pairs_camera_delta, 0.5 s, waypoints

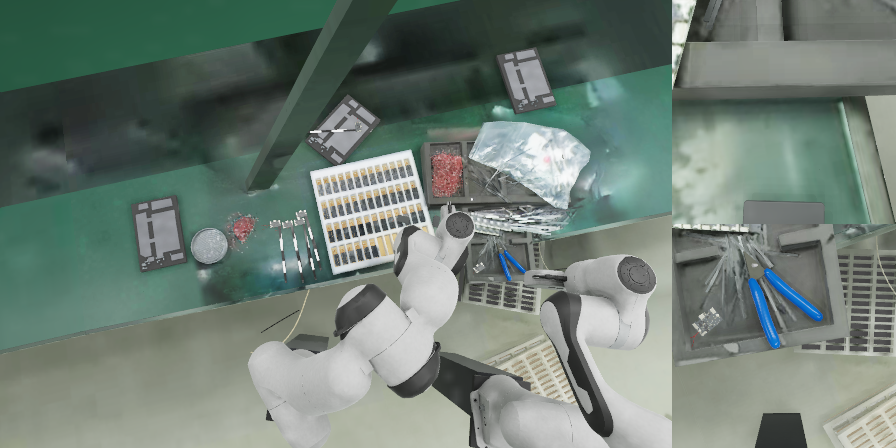R 546 150 1042, 1 21 98, 99 12 -3, 78. L 344 56 1315, 14 19 97, 0 98 -19, 52. Camera 1365, 1 -20 -98

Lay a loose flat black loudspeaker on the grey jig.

L: position x=+8 y=+11 z=+56 rotation rx=-0.8 ry=-0.1 rz=+1.1 grip=+1
